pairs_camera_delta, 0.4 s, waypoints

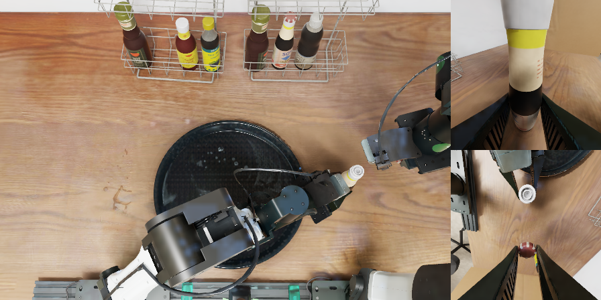R 330 10 697, 0 33 95, -26 -91 31, 28. L 254 76 827, 88 -33 35, 44 85 -30, 43. Camera 896, 0 -34 -94

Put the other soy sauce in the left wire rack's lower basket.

R: position x=-62 y=+12 z=+1 rotation rx=-0.2 ry=-4.6 rz=-13.5 grip=-3 | L: position x=+1 y=-1 z=-2 rotation rx=-0.1 ry=-0.2 rz=-0.3 grip=-43
